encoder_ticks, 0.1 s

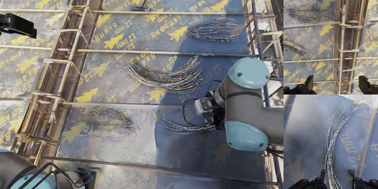R joints 88 -103 140 -126 -90 68, 317 -185 90, -1 0 -100, 94 34 -1, 46. L joints 72 -127 113 -102 -81 -15, 370 366 423, 46 2 -89, 1 100 3, 87. Camera 79 1 767, 41 10 -91, 13 -99 -6
3044,871,3644,609,1023,2822,46,2862,608,3330,887,1128,1876,87

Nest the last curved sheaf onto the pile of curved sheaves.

3022,845,3663,613,1026,2793,46,2862,608,3330,887,1128,1876,87
